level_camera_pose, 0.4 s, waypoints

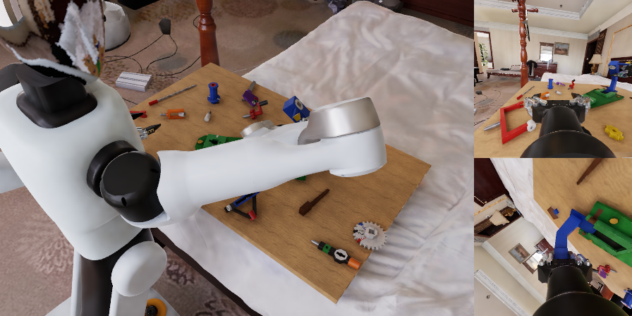R 224 742 912, 56 35 75, -68 71 17, 41. L -280 805 1012, 71 13 69, 70 -9 -70, 101. Camera 1003, 0 70 72, 100 0 0
R556686478556535575432571517041 L430701503571513569570491430101

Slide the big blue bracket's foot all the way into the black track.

R552686479555536575431571517000
